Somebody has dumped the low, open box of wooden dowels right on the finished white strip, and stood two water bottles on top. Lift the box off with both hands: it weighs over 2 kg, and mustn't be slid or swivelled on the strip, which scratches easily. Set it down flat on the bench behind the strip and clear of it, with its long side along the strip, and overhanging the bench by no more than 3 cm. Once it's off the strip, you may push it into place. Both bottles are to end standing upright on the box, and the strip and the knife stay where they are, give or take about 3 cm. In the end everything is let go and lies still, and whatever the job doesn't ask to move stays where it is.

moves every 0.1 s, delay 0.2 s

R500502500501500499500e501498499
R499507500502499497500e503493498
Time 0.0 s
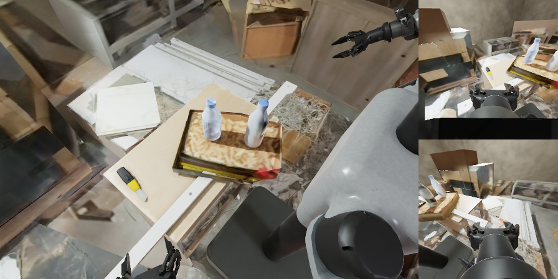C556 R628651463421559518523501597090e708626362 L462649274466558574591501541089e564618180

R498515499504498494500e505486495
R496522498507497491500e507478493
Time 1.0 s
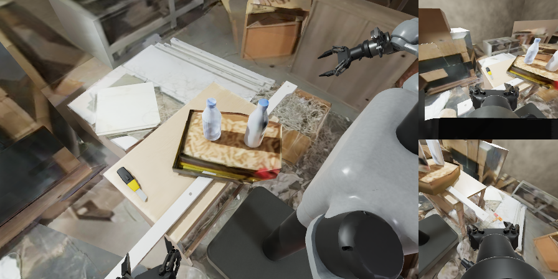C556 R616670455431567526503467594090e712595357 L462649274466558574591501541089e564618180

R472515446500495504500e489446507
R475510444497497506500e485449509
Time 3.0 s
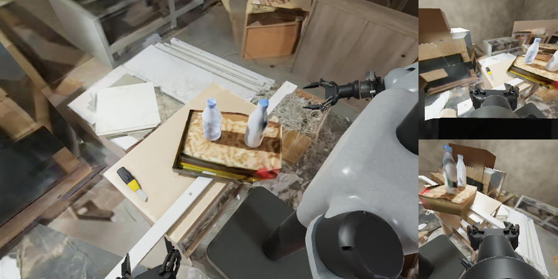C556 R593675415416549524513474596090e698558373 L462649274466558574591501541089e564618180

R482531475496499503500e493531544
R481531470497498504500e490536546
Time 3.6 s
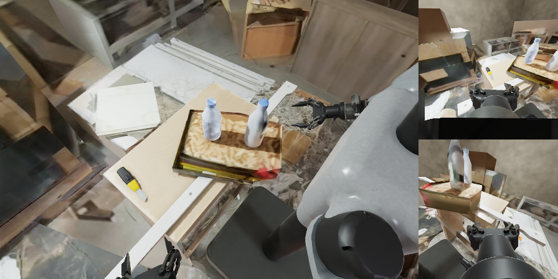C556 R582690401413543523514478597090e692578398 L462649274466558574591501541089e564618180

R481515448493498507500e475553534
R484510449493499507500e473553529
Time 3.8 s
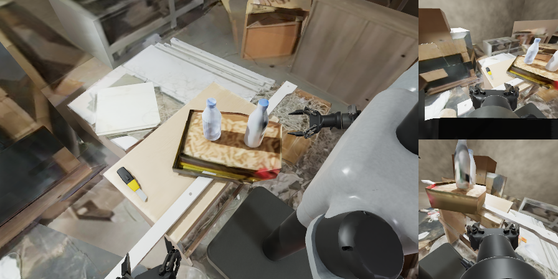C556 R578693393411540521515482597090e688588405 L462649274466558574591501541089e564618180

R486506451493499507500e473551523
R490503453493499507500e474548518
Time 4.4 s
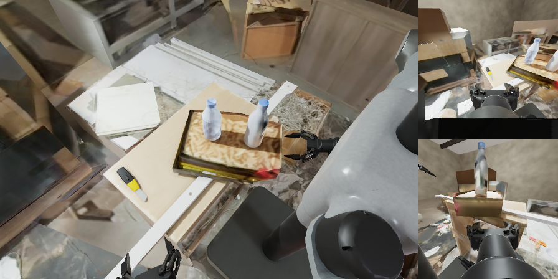C556 R572694369406528518517496598090e673614417 L462649274466558574591501541089e564618180

R499499485497499502500e491514502
R500500493e496505501
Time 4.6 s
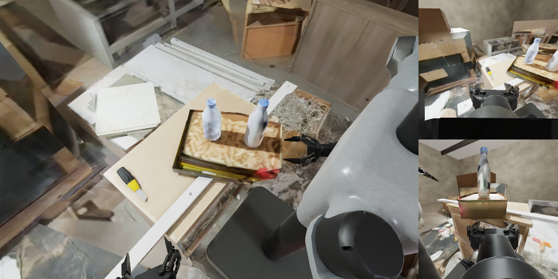C556 R571693364405526517518499598090e670619418 L462649274466558574591501541089e564618180

hold
hold
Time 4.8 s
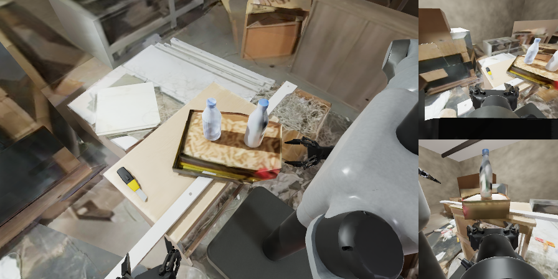C556 R571693363405526516517501599090e669621418 L462649274466558574591501541089e564618180

hold
hold
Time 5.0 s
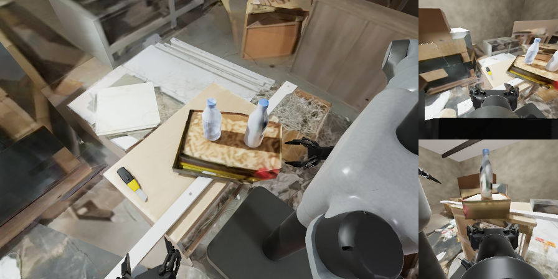C556 R571693363405526516517501599090e669621418 L462649274466558574591501541089e564618180

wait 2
L499500501e498499500
L496499504501503500500e491496498
L492499508501506500500e480492497
L487500510502508500500e471488497
L484500515503510500500e463485498
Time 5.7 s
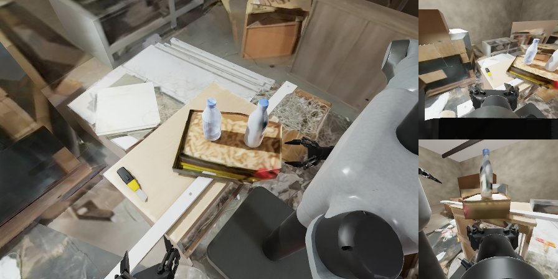C556 R571693363405526516517500599090e669621418 L460648275469557576593501537089e560617179

L480501518502511499500e454483500
L478502523502513499500e446481504
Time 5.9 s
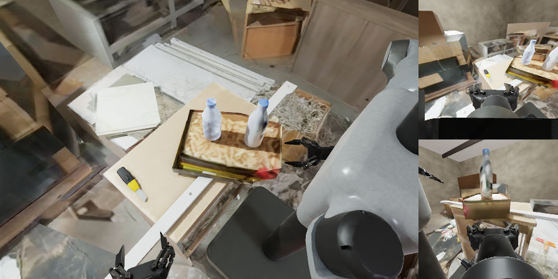C556 R571693363405526516517500599090e669621418 L457648279475555580595501530089e552614179

L476504527503515499500e440481509
L476507531504516499500e436481516
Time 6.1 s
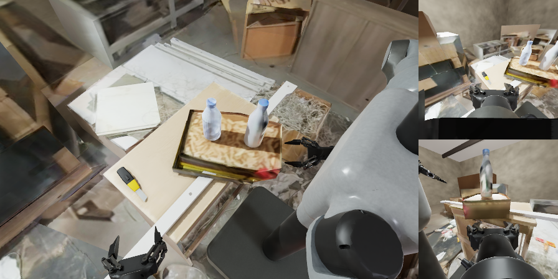C556 R571693363405526516517500599090e669621418 L454647283481554582597500523089e545611179

L476510536504517500500e433483523
L478514541503518500500e431486531
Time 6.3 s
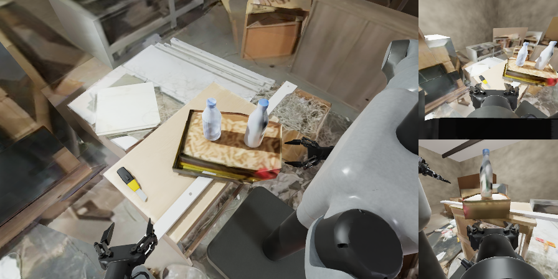C556 R571693363405526516517500599090e669621418 L449648291494551586600500507089e528606182

L480518546503518500500e431489539
L483521549504518500500e434494547
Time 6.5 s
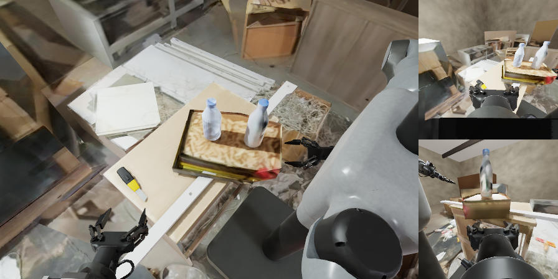C556 R571693363405526516517500599090e669621418 L445650301506548587600500493089e514603189

L487525552504518500500e438499554
L492528555504518501500e444504560
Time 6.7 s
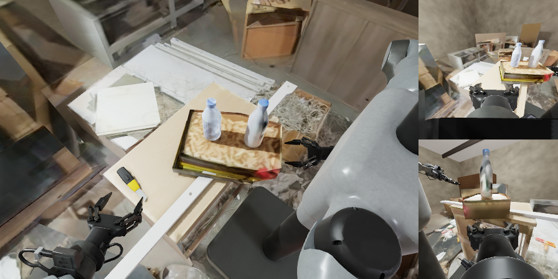C556 R571693363405526516517500599090e669621418 L442654311518545587598501479089e500602198

L498531556504518502500e451508565
L504534556504517502500e459512568
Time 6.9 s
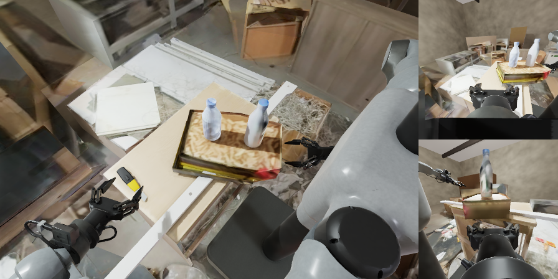C556 R571693363405526516517500599090e669621418 L441658324530542585594503465089e488602210

L510537554504517503500e467516569
L515537552504517503500e475519569
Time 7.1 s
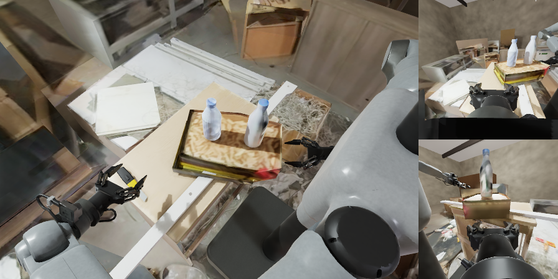C556 R571693363405526516517500599090e669621418 L442663333539540583589506456089e481604221

L519536550504515503500e483521566
L521534546505514504500e490521561
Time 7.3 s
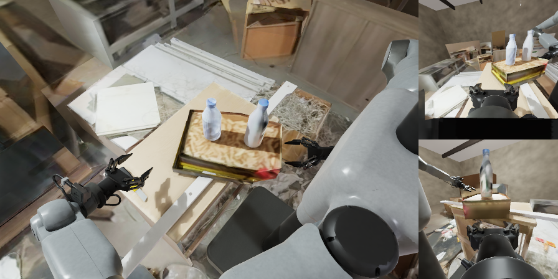C556 R571693363405526516517500599090e669621418 L447672347551537577580511442089e474608238

L523531541505513504500e495520556
L523528536504511503500e500519550
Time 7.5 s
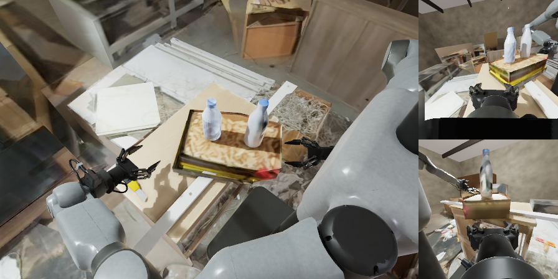C556 R571693363405526516517500599090e669621418 L452678358558536573573516434089e471612251

L522524530503509503500e503517542
L518520524503507503500e504514533
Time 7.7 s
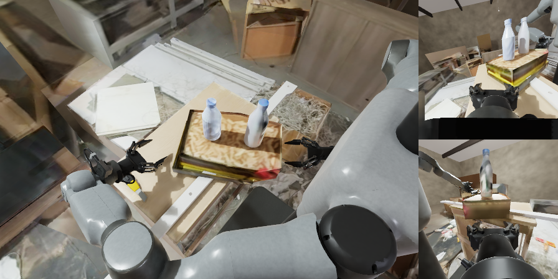C556 R571693363405526516517500599090e669621418 L457684366564535569566520428089e471616262

L513514516502506502500e504511525
L507508509501503501500e503507515
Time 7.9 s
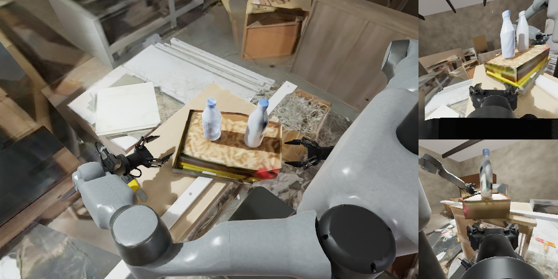C556 R571693363405526516517500599090e669621418 L462688371567535566562523425089e471619269

L501503504e501502506
hold
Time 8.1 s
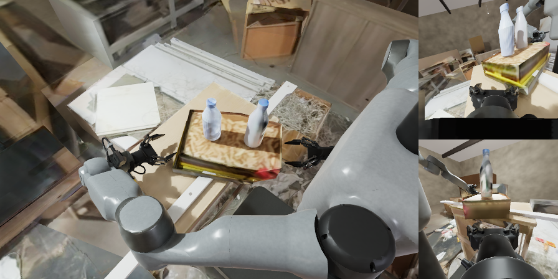C556 R571693363405526516517500599090e669621418 L464690373569535564559524423089e472620272

hold
hold
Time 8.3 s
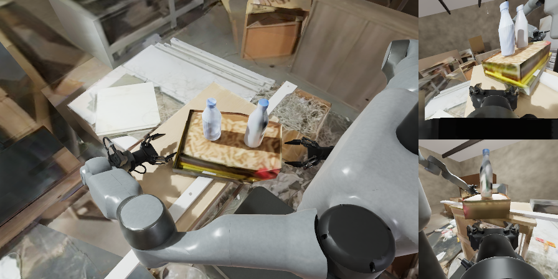C556 R571693363405526516517500599090e669621418 L464690373568535564560524423089e472620272

hold
hold
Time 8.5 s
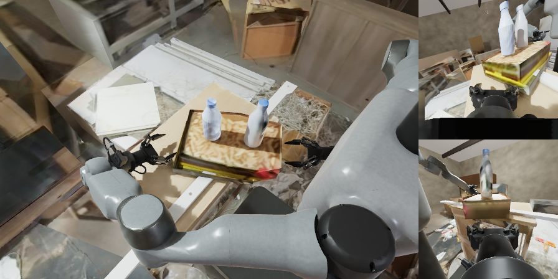C556 R571693363405526516517500599090e669621418 L464690373568535564560524423089e472620273

hold
R497504501 L501503504
R495508501 L504506507500501500500
R492509501 L507508509500502499500
R490509501 L506508510500502499500
